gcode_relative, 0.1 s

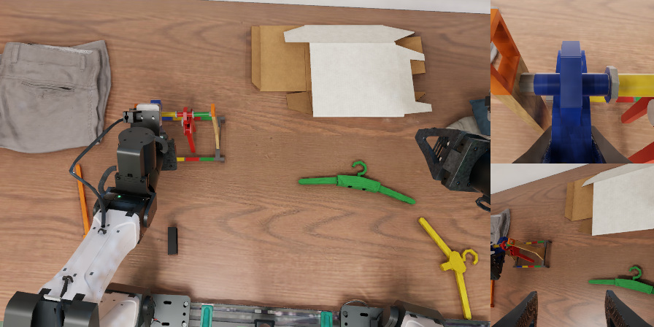R 266 -208 376, 64 42 -65, 11 -88 -46, 43. L 351 244 121, 80 7 -59, 8 -100 -2, 20. Camera 48 39 921, 29 2 -96, 6 -100 0

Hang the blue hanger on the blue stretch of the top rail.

T1 G91 G1 X0.0 Y0.0 Z0.0 A0.0 B0.0 C0.0 S44.2
T2 G91 G1 X-0.4 Y-0.3 Z0.2 A0.0 B0.0 C0.0 S0.0
